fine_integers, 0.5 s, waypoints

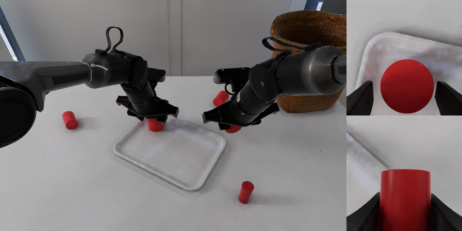R 431 -145 85, 49 10 -87, 20 -98 0, 44. L 496 54 43, 38 -13 -92, -32 -95 1, 64. Camera -3 -26 472, 77 4 -64, 3 -100 -2
43074,-14547,8488,-29685,-2964,-7918,4434,49564,5374,4338,29668,-4846,6229,6401

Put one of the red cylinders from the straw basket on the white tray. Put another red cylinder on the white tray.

42509,-8513,7161,-29464,-3456,-7869,0,48933,5314,6723,29662,-4906,6245,6654
